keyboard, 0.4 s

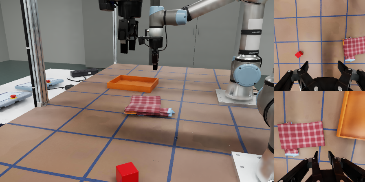R 106 260 1238, 1 100 -4, 16 4 99, 35. L -28 108 756, -4 100 -1, 24 2 97, 88. Camera 441, 0 31 95, 100 -1 0

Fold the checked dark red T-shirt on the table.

R> d10 f49 w8 i1 q2
